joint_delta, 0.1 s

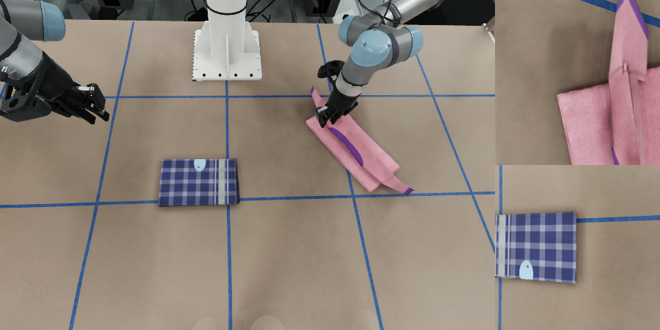R joints 55 -77 116 -81 136 56, 462 -316 252, 0 30 -95, -1 -95 -30, 37. L joints -34 -100 -111 -102 -113 -263, 372 323 76, 0 -1 -100, -29 96 -1, 37. Camera 851 -5 809, -41 7 -91, 5 100 5

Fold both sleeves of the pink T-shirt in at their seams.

R500500500500500500501 L519563484448513485500
